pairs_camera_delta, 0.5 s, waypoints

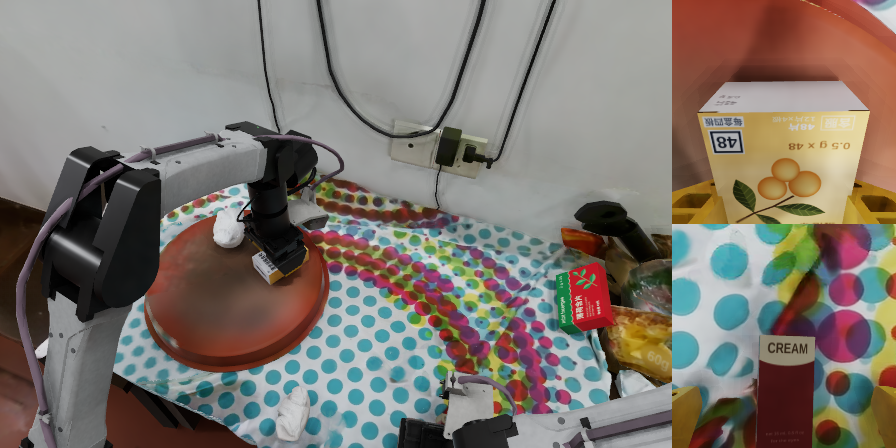R 156 298 595, 8 20 98, 99 13 -11, 89. L -104 60 767, -1 67 74, 66 56 -50, 45. Camera 674, 0 -66 -75

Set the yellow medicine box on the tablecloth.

R: position x=-3 y=-54 z=-27 rotation rx=-0.4 ry=-3.8 rz=+8.1 grip=+1 | L: position x=+0 y=-7 z=-7 rotation rx=-0.5 ry=+0.0 rz=+0.0 grip=-3
